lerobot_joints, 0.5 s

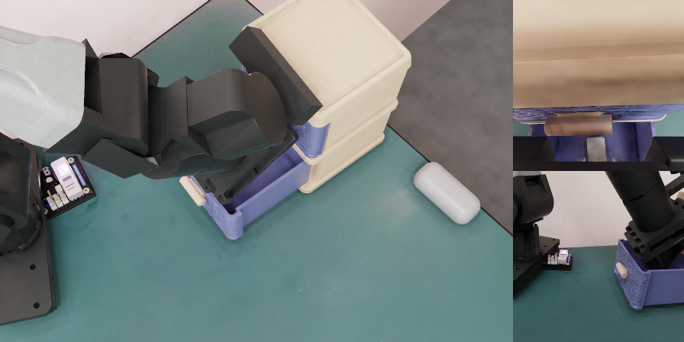R joints -8 69 27 -15 -22 -24, 247 11 43, 55 30 -78, 39 -92 -7, 31. Camera 200 -282 711, 9 39 -92, 98 -22 0
{"j1.pos": -8.5, "j2.pos": 69.0, "j3.pos": 27.0, "j4.pos": -15.2, "j5.pos": -21.9, "j6.pos": -23.6, "grip.pos": 42}

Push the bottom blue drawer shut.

{"j1.pos": -23.1, "j2.pos": 70.7, "j3.pos": 46.8, "j4.pos": -51.9, "j5.pos": -36.8, "j6.pos": -43.0, "grip.pos": 33}
